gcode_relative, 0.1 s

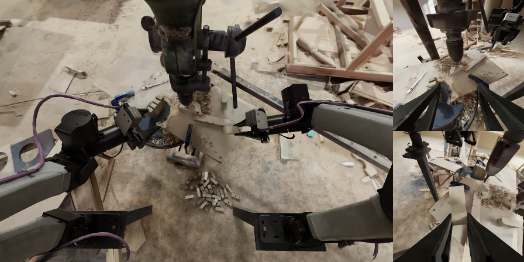R 294 -154 91, 2 88 -48, 99 6 15, 24. L 306 125 134, 58 -75 -32, -80 -60 -5, 64. Camera 96 -15 612, 35 0 -94, 1 -100 1

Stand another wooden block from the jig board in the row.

T1 G91 G1 X-6.1 Y7.0 Z2.8 A1.5 B0.2 C-0.3 S13.3
T2 G91 G1 X-6.4 Y-7.2 Z6.7 A-1.0 B-1.7 C-3.4 S66.6
